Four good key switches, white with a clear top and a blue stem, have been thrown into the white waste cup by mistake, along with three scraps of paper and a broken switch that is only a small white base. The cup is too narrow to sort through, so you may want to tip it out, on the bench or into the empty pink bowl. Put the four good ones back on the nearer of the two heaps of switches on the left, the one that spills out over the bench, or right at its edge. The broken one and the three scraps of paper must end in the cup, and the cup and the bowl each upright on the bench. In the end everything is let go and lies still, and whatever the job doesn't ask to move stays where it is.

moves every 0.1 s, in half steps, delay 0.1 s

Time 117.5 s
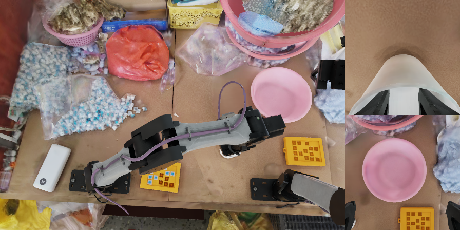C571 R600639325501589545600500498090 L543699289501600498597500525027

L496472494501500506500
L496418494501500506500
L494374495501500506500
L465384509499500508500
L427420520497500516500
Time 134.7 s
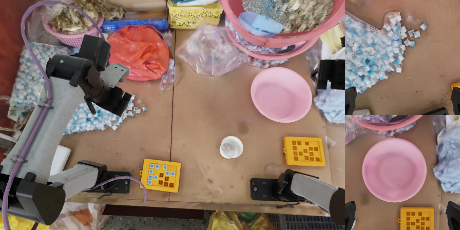C571 R600639325501589545600500498090 L450666318505599514589502454089

hold
hold
hold
hold
hold
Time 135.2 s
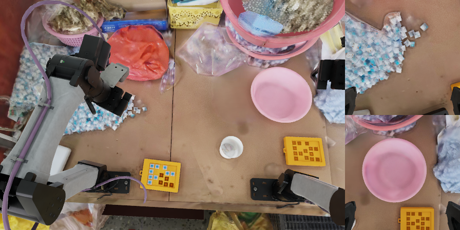C571 R600639325501589545600500498090 L450666318505599514589502454089

done
